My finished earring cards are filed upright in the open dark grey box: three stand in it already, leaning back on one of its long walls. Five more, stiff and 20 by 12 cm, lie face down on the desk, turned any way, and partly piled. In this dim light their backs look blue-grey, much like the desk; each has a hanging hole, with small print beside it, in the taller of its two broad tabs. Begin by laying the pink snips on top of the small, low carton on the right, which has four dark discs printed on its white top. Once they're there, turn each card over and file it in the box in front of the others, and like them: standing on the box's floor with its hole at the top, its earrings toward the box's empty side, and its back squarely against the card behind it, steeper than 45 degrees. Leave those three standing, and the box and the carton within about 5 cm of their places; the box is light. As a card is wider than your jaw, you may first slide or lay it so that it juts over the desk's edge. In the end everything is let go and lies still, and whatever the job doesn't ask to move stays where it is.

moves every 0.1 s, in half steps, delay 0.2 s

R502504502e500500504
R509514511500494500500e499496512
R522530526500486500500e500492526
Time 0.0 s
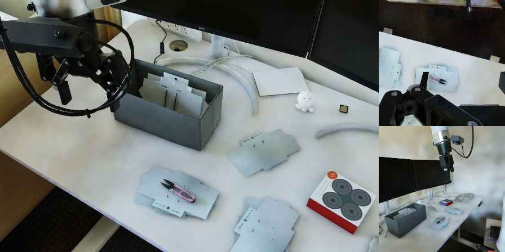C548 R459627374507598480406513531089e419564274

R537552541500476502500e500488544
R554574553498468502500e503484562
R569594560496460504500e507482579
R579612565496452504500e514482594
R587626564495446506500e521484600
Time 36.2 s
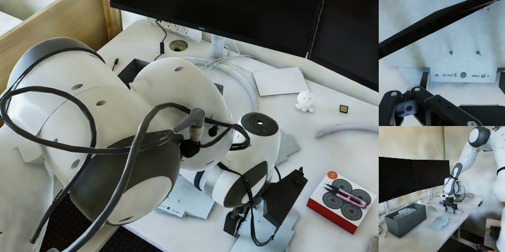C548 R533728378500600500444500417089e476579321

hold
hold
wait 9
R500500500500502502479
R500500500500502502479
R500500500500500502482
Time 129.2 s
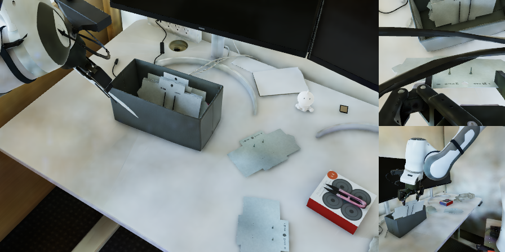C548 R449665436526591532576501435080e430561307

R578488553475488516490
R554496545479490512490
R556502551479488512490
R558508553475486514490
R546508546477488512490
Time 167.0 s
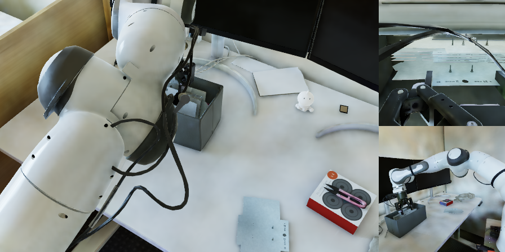C548 R484701463490597478591500457080e471612362

hold
hold
hold
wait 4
R500498500500498500514
R500498500500498500509
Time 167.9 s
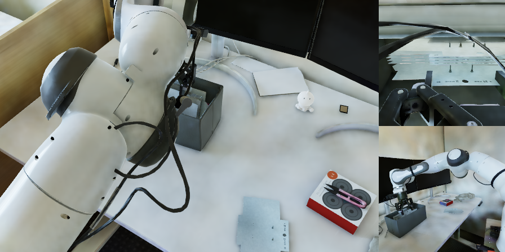C548 R485702463489597478590500457080e471613362

R500498500500498500509
hold
hold
hold
hold
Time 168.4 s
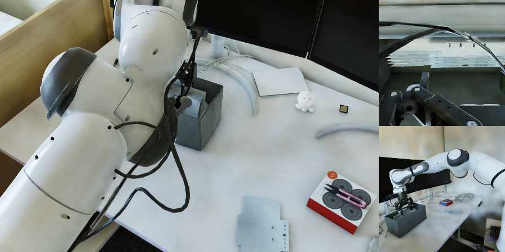C548 R485702463489597478590500457089e471613362

hold
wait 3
R497484488502504498500
R494470477504510496500
R491458463504520496500
R490454453507530495500
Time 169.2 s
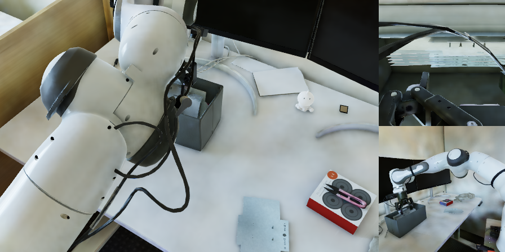C548 R485701463490597478590500457089e472612361

R489456443508542495500e527406418
R488460435508552495500e524402410
R486466427508558497500
R487472423506560497500
R489478419507562495500
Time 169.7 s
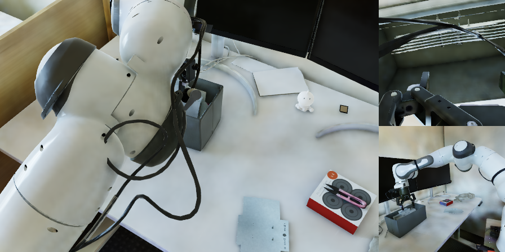C548 R485691457489598485579499438089e475600351

R489482419505562492500
R491488415505564492500
R494492413505564492500
R498496411505564490500
R502498410505564490500
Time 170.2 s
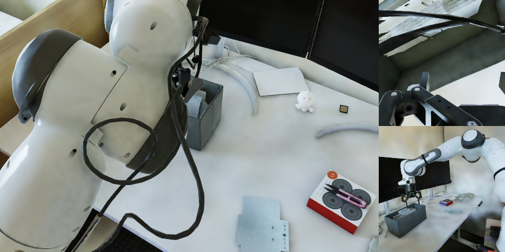C548 R485687448487599491555500417089e474588340

R504498410505564488500
R508500410503566488500
R512502411503566488500
R516504413503566488500
R521508416503566488500
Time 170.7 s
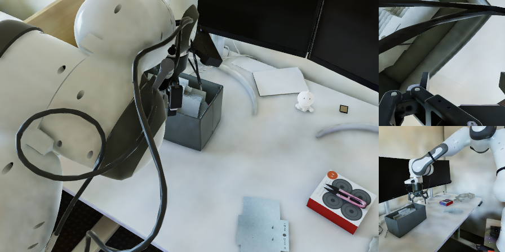C548 R486686435490599496523499403089e468577329

R527510416503566488500
R533514419501566488500
R537516419501566486500
R539518421501566486500
R541518423501568488500
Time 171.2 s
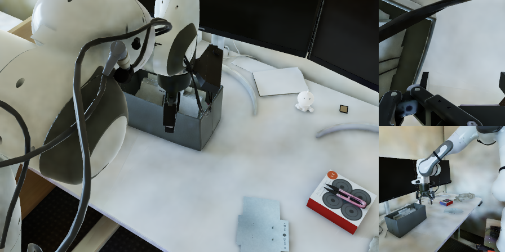C548 R490688423494600498487498401089e459570323

R541518425501568490500
R542520429503568492500
R544520434505566494500
R544522436504566496500
R546522438504566496500
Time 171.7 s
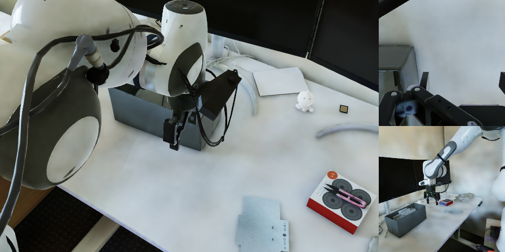C548 R499692411498600497449497414089e455567320

R547522442504566496500
R547522444504566496500
R547522446504566496500
R547522448504566496500
R549524450504566496500
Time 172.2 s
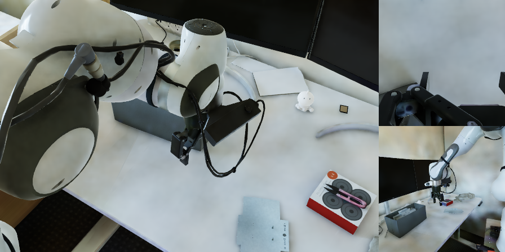C548 R507695402498600497425497434089e455567318

R548528452504566496500
R550532452504566496500
R552534454504566498500
R554538457504564498500
R554538459504564498500
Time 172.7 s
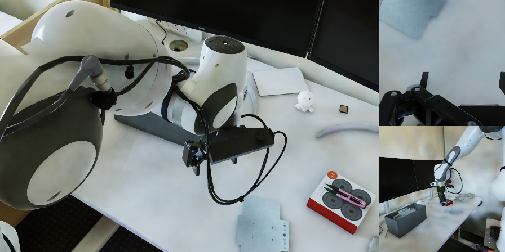C548 R516698394499600498406498466089e457567317

R556540461504564496500
R557538463504564496500
R557538465502564496500
R557536467502564498500
R559534471502564498500
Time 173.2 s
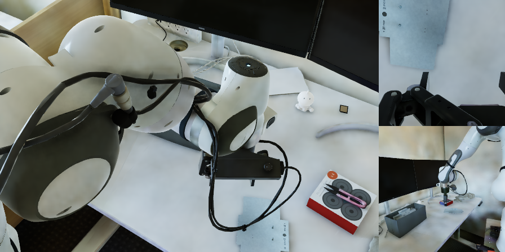C548 R526704385499600499400499506089e462569316

R559534473502562498500
R558534475502562496500
R558536475502562496500
R556536477502564496500
R556536477502564496500
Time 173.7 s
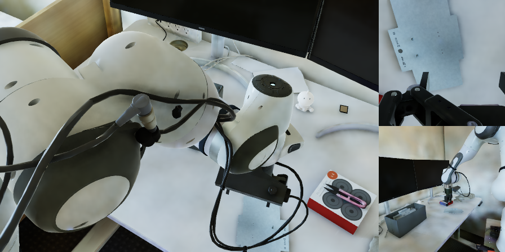C548 R536708379498600499409499541089e468572316

R556534477500564496500
R554534479500562498500
R554534481500562498500
R552536482502562498500
R548536482502564498500
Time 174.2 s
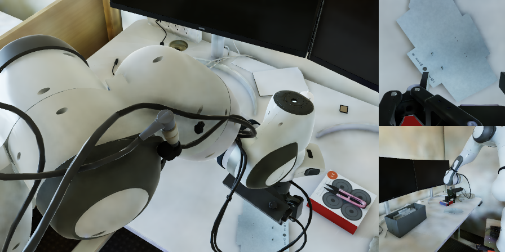C548 R544711374499600499427499568089e472574316

R544536484502564498500
R539536487502564498500
R535536491502566498500
R533536493504566498500
R529538494504566498500
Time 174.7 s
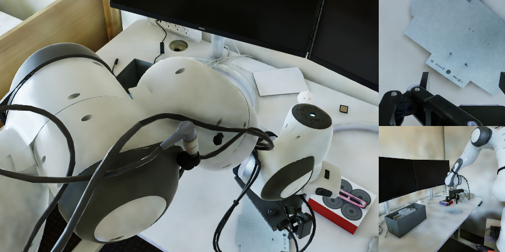C548 R552716370499600499455501589089e477578317

R527536494504564498500
R520530496502548498500
R516530497502546498500
R514528499502544498500
R510526501504538498500
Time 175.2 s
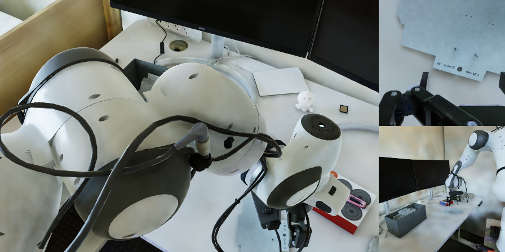C548 R556720368499600499486501599089e480581320

R508526499504536498500
R508528499504534498500
R506528499502530498500
R506528499502524498500
R504524500502518498500
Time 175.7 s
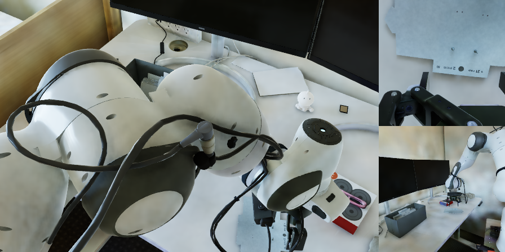C548 R557722368499600499503501600089e481582321

R504518498502516500500
R506514499502514500500
R506512499502512498500
R504512496502512498500
R502514496502510500500
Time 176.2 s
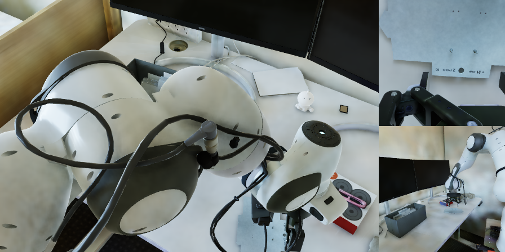C548 R558724369499600499508501600089e481583322

R500512498502508500500
R500510498502506500500
R502504500
R500500500
hold
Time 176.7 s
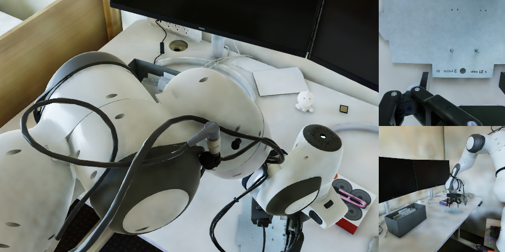C548 R558726368499600500512500599089e482584322

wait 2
R498502500
R498506498
R498512498
R498518498
R496520498
R498518498
R498516498
R498510500
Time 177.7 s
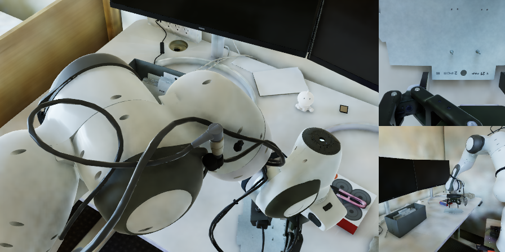C548 R558728368499600500513500599089e483585323

R500506500
R500504500
hold
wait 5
R500500500500500500479
R500500500500500500479
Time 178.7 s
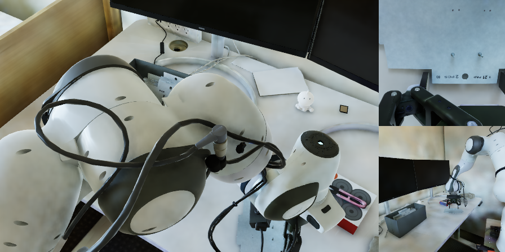C548 R558729368499600500513500599089e484586323

R500500500500500500482
R498502500500500500489
R498502500500500500489
R498502500500500500489
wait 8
R488490503500490500490
R476476504500482500490
R457462510500466500490
R439448513500454500490
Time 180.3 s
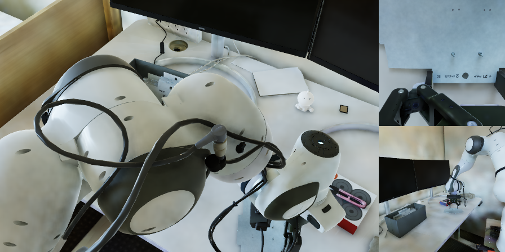C548 R558729368500600500512500599079e483585323

R427436510500446498490
R423430505498444498490
R422428499498442498490
R420430497498442498490
R420434495498442498490
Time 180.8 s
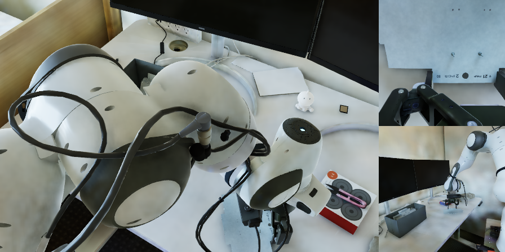C548 R548724374499600501486499599079e478581322

R420436493498442498490
R422440491498442498490
R422440491498442498490
R422442491498442498490
R422444491498442498490
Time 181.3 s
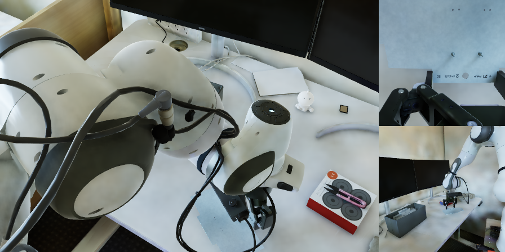C548 R534717378499600501453498588079e469574320

R420446491498442498490
R420448491498442498490
R420450493498442498490
R420450493498444498490
R420452495498444498490
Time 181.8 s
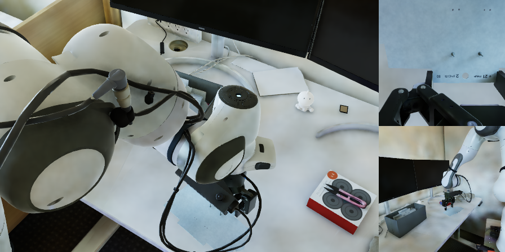C548 R518711381499600501423499564079e458568318

R418452495498444498490
R418454495498444498490
R416456495496444498490
R416458497496444498490
R414460496496444498490
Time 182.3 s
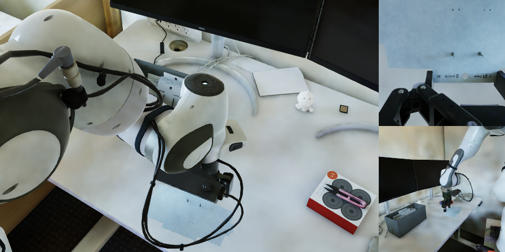C548 R505707384499600502407499538079e449565316

R416460499496444500490
R416462497496444498490
R418464499496444498490
R416466499496442498490
R416468499496442498490
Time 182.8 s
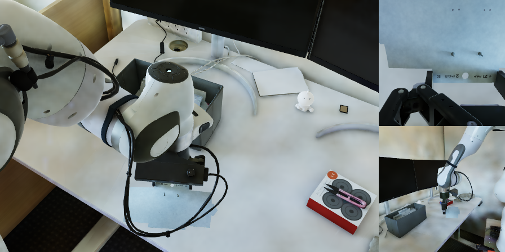C548 R488703388499600501400499502079e438562314

R416470499498444498490
R418472499498444498490
R418474499498444498490
R418476499496444498490
R418478501496444498490
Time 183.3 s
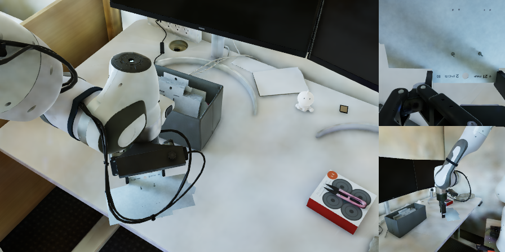C548 R473702391499600501404499471079e431561312

R419480503498444498490
R419482503498444498490
R419484503498444498490
R419486503498444498490
R419490505498444498490
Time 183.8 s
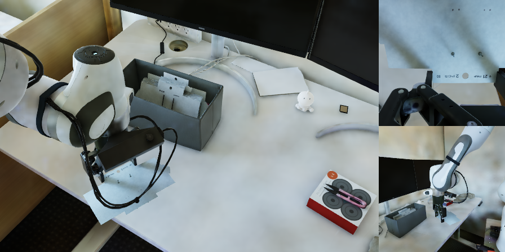C548 R455701395499600501422499438079e425561310

R421492505498444498490
R421494507498444498490
R423496509500444498490
R423500513500444498490
R424504517500442498490
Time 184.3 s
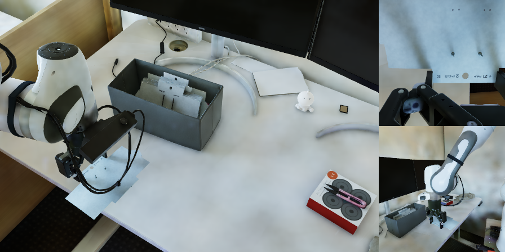C548 R439702398499600500447499415079e423561310

R424510521500442498490
R425514526500442498490
R425516530500442500490
R425520532500442500490
R425522532500442500490
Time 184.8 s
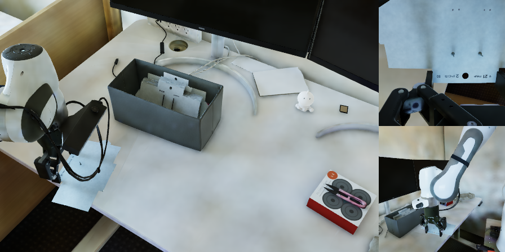C548 R425704399500600500475500403079e422562311

R425526534500442502490
R425528534500442502490
R425530534500442502490
R427534534500442502490
R429536532500442502490
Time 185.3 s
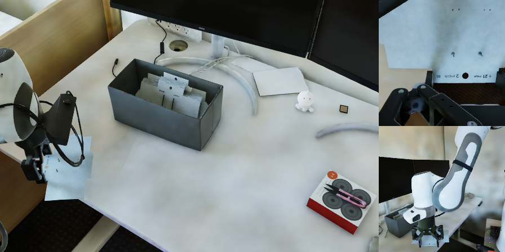C548 R411709402501600500509500400079e427564320

R433540532500444502490
R439544533500444502490
R459532531500460502490
R469532529500464502490
R477530530502464500490
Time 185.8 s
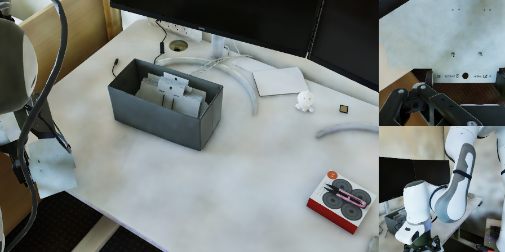C548 R397718405501600499544499410079e434569334

R479528530502464500490
R486520527502472500490
R490518525502476500490
R496514526504478498490
R500514526504478498490
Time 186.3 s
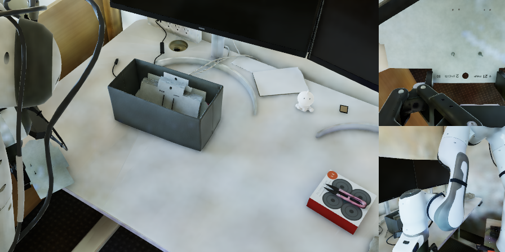C548 R392723406500600498557499418079e437573341

R500510524504482498490
R502510524504484498490
R502510524504484498490
R504506522504486498490
R504504522504488498490
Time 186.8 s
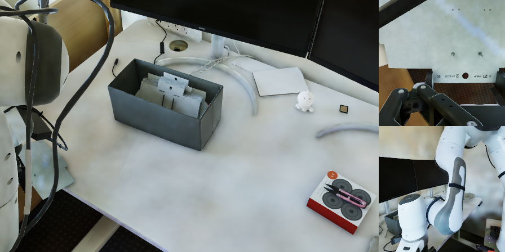C548 R391727406500600498564499423079e437576345

R506502523504490498490
R506498523504492498490
R506496523504494498490
R506496523504494498490
R506496523504494498490
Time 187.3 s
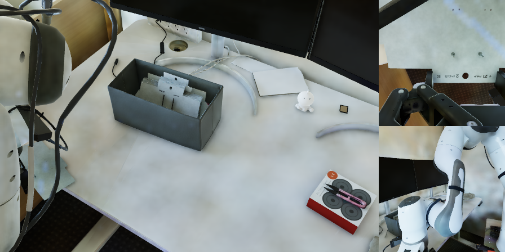C548 R391729406500600498566499425079e438577347

R506496523504494498490
R504496518502494500490
R503496512
R501496506
R504498500
R504498496
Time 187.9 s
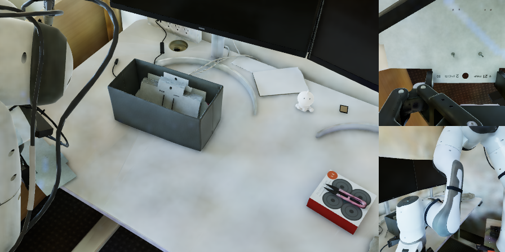C548 R391729409500600500568500427079e438578348

R504498496e492496495
R504498496
R502498496
R498496496
R496496496
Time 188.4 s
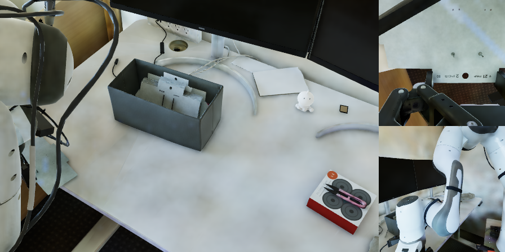C548 R392729410500600500569500427079e438578348

R498496496
R500496498
R502496498
R502496498
R504496498
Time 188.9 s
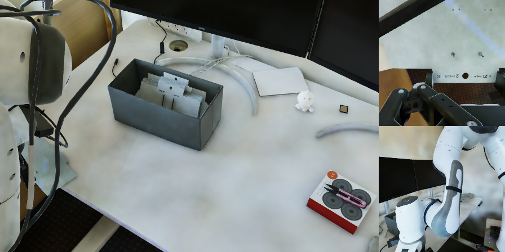C548 R391729409500600499568499427079e437578348

R504496498
R504498496
R502500496
hold
R500500498500500500514
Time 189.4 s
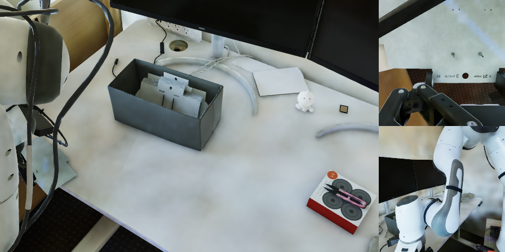C548 R391728409500600499568500427079e437578347

R500500500500500500510
R500500500502500500510
hold
hold
hold
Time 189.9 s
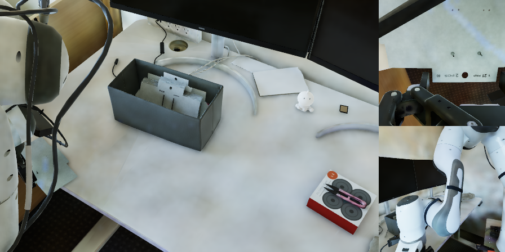C548 R392728409500600499568499427089e437577347

hold
hold
hold
hold
hold
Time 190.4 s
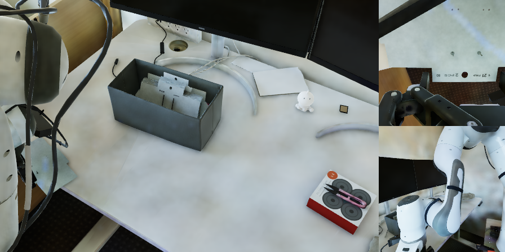C548 R392728409500600500568500427089e436577347

R500496502507502493500
R500492502513502485500
R498486500522502474500
R496478498529502466500
R496476496533502463500
R500478496536502461500
R510482499538504459500
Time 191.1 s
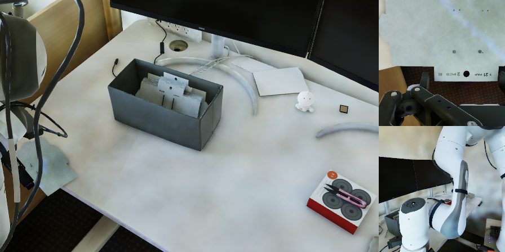C548 R391727409512599511569500428089e429576345

R514486503538504459500
R516488505538504459500
R513490507538504459500
R511492511538504459500
R509496511538504459500
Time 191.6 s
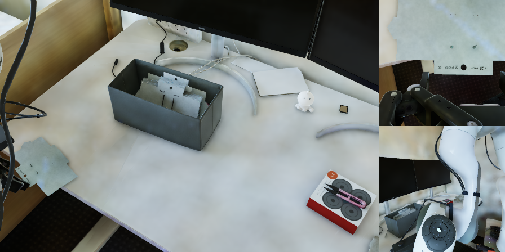C548 R391724408537586536570500428089e417574341

R509502513538504459500
R507510515538504459500
R504514518538504461500
R502518520538502461500
R502518522536502461500
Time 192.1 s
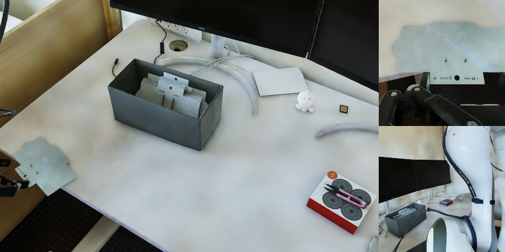C548 R393720408557562554569500428089e408577341

R502520520536504461500
R502520520536504459500
R502522520538504459500
R502526518536502461500
R504530518536502461500
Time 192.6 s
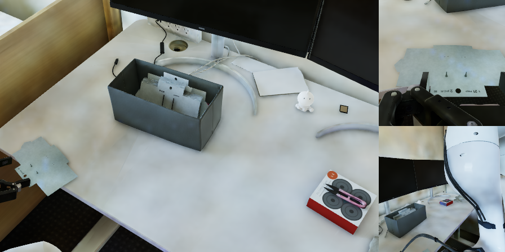C548 R395718410568535565569500428089e397586347

R505528514531502467500
R505528512527504470500
R501530510520504478500
R501532508514504483500
R499536506509504489500
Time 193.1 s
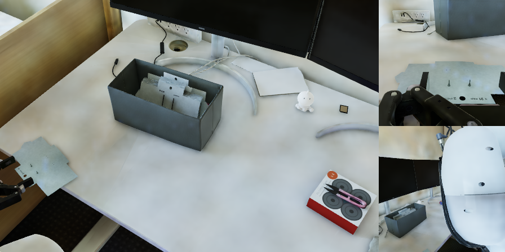C548 R396719413572506569570500428089e384601351

R502536502505504492500
R502530500503504494500
R502526500503502494500
R502524498503502494500
R502522498
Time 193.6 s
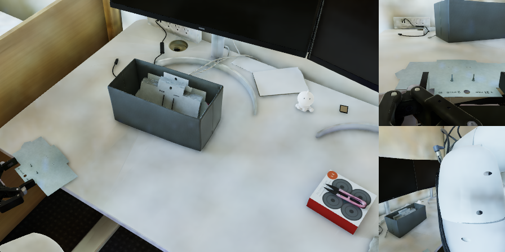C548 R396722414572502569569501428089e381607353

R502520496
R502520496
R502518496
R500518496
R500514496
